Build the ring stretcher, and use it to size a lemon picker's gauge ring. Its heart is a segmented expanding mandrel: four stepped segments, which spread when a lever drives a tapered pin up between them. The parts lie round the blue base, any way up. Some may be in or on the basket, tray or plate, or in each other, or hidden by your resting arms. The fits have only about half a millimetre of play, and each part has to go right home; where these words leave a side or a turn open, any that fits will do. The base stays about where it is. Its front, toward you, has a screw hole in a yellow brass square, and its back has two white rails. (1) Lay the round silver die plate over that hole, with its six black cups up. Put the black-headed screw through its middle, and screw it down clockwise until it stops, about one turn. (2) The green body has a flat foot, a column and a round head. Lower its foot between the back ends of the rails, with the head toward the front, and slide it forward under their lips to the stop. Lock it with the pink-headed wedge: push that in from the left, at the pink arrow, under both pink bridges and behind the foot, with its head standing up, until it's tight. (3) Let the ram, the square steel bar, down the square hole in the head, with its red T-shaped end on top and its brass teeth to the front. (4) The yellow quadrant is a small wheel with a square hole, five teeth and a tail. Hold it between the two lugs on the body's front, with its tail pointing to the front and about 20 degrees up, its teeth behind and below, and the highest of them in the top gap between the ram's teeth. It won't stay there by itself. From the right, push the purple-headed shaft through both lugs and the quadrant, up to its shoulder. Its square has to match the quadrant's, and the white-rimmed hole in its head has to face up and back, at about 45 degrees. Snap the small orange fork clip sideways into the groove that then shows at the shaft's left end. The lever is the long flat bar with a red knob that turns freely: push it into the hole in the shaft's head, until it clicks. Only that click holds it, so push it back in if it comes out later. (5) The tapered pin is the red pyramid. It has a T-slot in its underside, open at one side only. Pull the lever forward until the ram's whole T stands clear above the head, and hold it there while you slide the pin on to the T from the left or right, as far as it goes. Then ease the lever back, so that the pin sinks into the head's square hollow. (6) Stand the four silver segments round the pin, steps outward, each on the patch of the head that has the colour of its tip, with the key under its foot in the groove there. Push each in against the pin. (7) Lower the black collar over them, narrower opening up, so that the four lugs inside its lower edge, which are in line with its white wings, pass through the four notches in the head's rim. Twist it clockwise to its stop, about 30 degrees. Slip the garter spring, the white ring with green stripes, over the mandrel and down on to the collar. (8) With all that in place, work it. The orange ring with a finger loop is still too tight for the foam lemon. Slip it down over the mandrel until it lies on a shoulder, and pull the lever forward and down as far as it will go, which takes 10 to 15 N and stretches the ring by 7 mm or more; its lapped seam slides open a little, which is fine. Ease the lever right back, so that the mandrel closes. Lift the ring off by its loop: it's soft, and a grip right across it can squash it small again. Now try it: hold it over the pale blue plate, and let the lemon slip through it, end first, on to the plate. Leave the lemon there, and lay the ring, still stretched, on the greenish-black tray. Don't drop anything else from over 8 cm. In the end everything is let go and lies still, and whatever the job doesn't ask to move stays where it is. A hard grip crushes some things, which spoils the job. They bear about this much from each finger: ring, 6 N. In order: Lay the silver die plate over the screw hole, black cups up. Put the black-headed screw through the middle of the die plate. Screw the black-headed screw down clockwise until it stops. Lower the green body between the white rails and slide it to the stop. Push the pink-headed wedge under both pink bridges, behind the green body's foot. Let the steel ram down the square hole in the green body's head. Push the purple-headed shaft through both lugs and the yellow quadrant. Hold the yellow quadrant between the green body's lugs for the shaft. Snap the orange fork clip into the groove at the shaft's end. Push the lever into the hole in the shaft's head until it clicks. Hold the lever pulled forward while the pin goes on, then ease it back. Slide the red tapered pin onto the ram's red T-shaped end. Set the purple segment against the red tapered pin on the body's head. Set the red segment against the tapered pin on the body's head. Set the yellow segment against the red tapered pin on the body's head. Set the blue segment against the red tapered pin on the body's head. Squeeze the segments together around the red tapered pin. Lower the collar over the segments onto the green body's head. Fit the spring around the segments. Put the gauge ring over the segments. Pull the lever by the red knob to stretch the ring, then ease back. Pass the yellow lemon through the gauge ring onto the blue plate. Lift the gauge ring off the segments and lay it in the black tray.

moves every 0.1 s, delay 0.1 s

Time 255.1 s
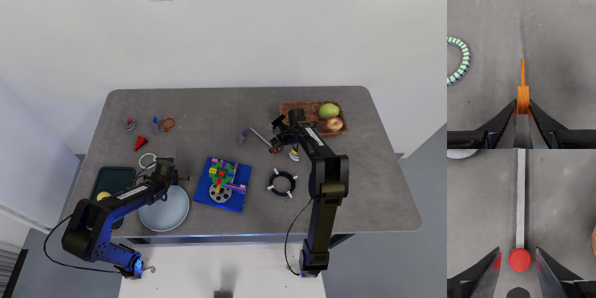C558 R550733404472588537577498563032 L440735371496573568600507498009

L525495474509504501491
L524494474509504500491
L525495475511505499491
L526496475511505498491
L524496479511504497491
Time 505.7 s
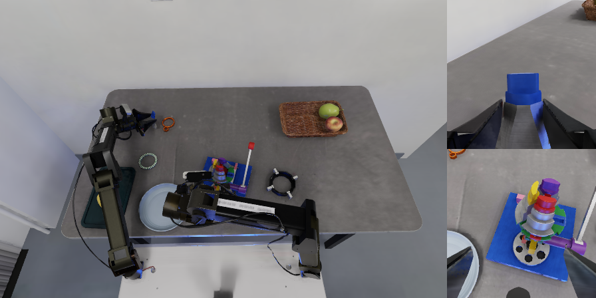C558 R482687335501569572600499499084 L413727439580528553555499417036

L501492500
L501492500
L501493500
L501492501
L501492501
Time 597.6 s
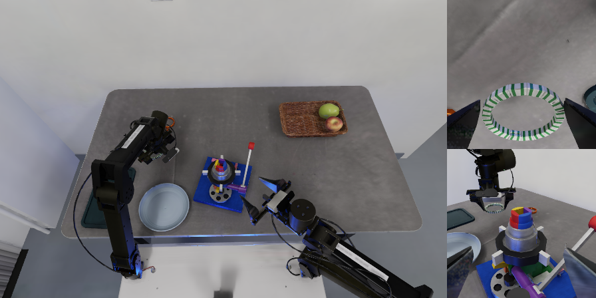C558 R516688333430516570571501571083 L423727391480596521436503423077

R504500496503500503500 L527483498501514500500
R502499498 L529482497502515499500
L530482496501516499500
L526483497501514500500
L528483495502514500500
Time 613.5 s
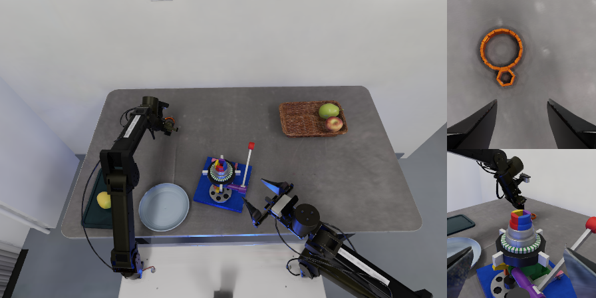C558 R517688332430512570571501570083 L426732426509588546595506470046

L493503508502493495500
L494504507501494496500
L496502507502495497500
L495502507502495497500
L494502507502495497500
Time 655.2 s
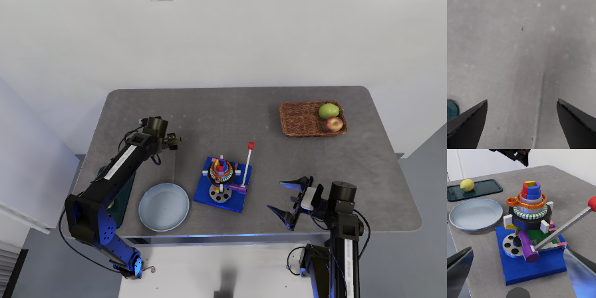C558 R534688327418532547550500587083 L430703386483580558597504523064

L467509488499495499507
L468509487499495499507
L469508486499495499500
L469509485499495499500
L470510483499494499500
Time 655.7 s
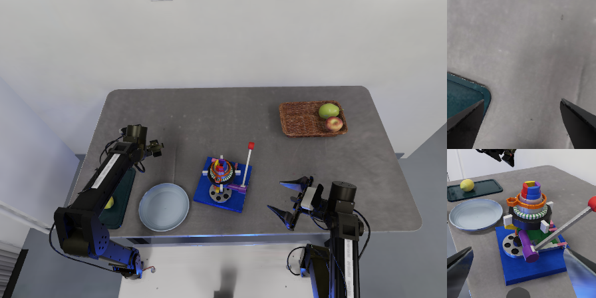C558 R534688327418532547550500587083 L414708379478582553594504534070

L470510482499494499500
L472510481499494498500
L473510479499495498500
L474511479499495498500
L475511477499494499500
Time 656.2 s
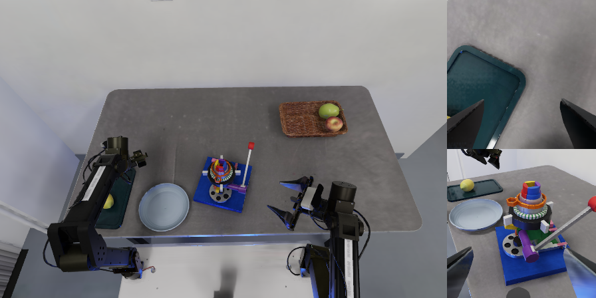C558 R534688327418532547550500587083 L399714368473584548589503545070

L476512476499494499500
L477512475499494498500
L479513475500494498500
L481514474500494498500
L483514474500494498500
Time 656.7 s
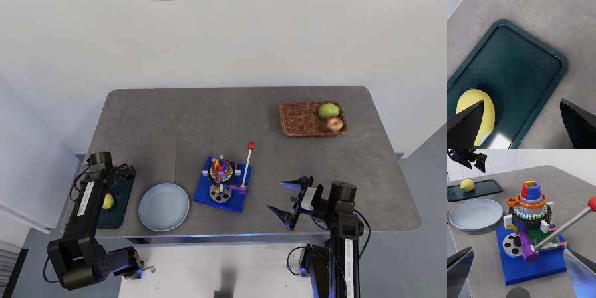C558 R534688327418532547550500587083 L387720355469585542583502556070

L489507485501497499500
L492506487501498499500
L493507486501497499500
L493509484500497499500
L494506488500498499500
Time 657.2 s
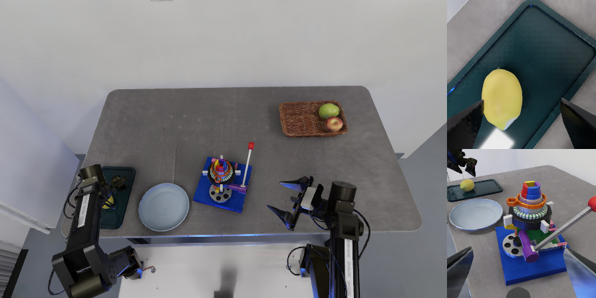C558 R534688327418532547550500587083 L382725346467586539578501563070

L495504491501498499500
L497503493
L498502496
L499502497501500499500
L499502496
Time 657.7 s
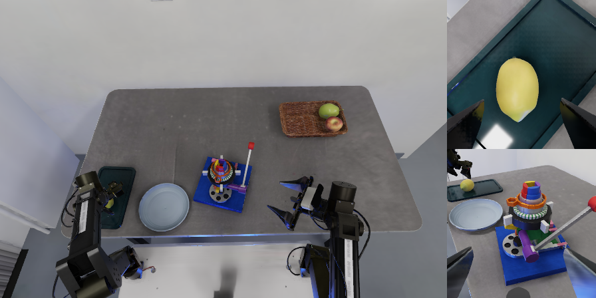C558 R534688327418532547550500587083 L379728341467587537576501566070

L499503495500499499500
L498502496
L499502497
hold
hold
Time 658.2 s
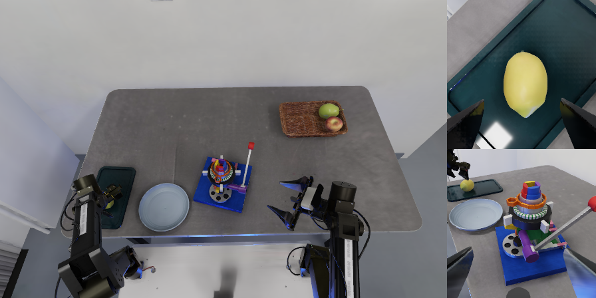C558 R534688327418532547550500587083 L378729338467587536574501567070

L501498502
L501499501
L500499501
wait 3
L499504504501499500500
L497508506
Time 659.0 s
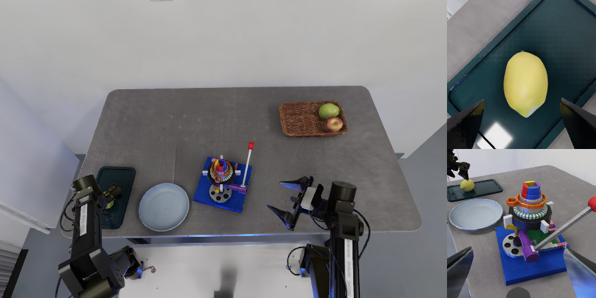C558 R534688327418532547550500587083 L378729338467587536574501567070

L496514509
L494516511501498500500
L494515510
L493513508
L494512507
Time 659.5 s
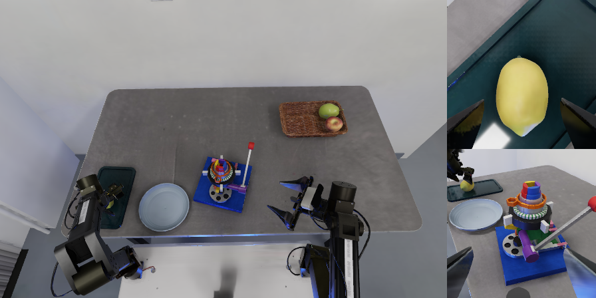C558 R534688327418532547550500587083 L376736342467587536574500568070

L494513506
L495509505
L496506504
L498503502
hold
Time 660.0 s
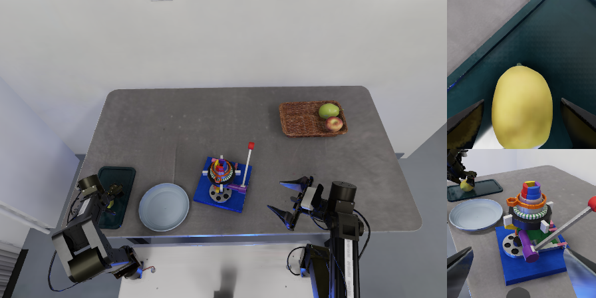C558 R534688327418532547550500587083 L374741344466587537573499568070

L500501500500500500495
L500501500500500500495
L500501500499500500494
L500501499499500500494
L500500499500500500494
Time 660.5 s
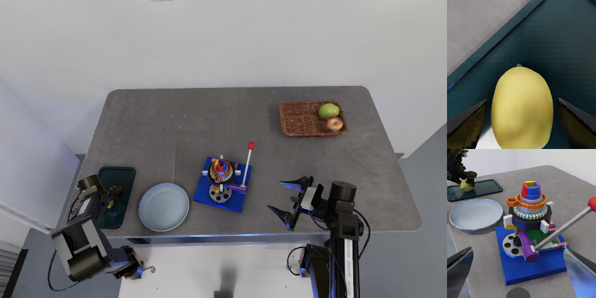C558 R534688327418532547550500587083 L374741345466587537573499568064

L500500500500500500494
L500500500500500500494
L500500500499500500494
L500500500499500500494
L500500499500500500494
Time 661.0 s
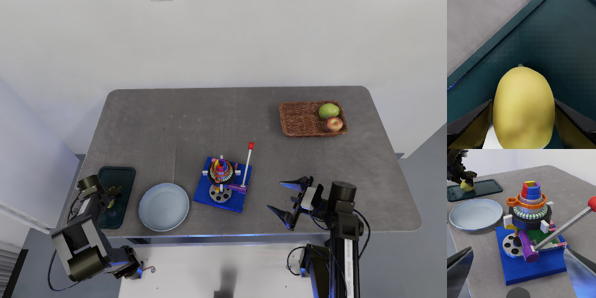C558 R534688327418532547550500587083 L374741345466587537573499568054

L500500499500500500495
L501500500500500500495
L501493500500500500507
L500486500
L500477500
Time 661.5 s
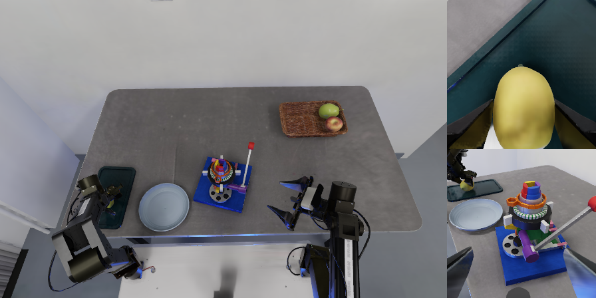C558 R534688327418532547550500587083 L374739344466587537573499568053

L501472499
L501479498
L501487497
L502496497
L501497499
